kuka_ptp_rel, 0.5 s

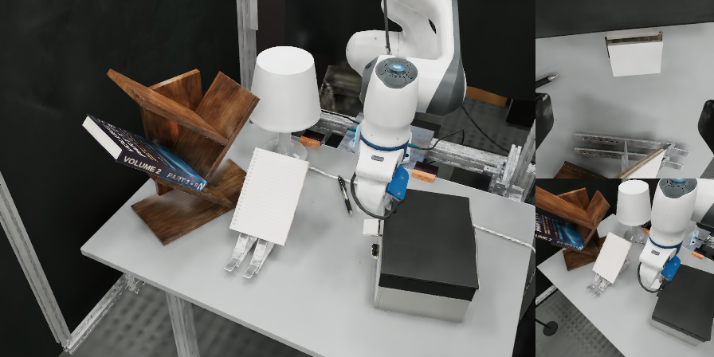R joints 17 -4 -5 -130 -1 126 -39, 497 103 190, -1 -1 -100, 99 11 -1, 65. Camera 1295 259 919, -68 -33 -66, -44 90 0

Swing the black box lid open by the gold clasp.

PTP_REL {A1 0.49, A2 3.41, A3 0.07, A4 -0.59, A5 0.14, A6 4.43, A7 -6.29}
GRIP(64.0)
